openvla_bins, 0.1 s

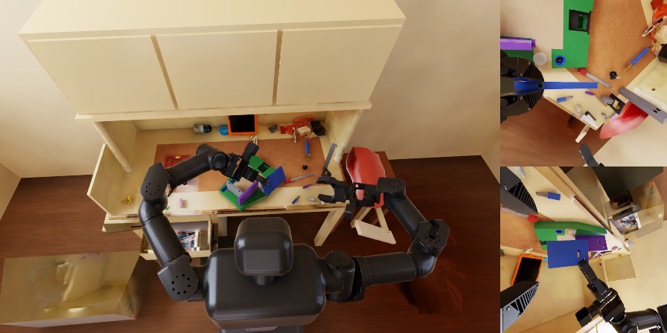R 290 99 1221, -88 -9 47, -25 -74 -62, 94. L 68 68 1259, 64 33 69, 60 34 -72, 12. Camera 1249, -1 -55 -83

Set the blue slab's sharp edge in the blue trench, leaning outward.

126 126 127 128 130 130 255 123 125 127 129 128 125 0
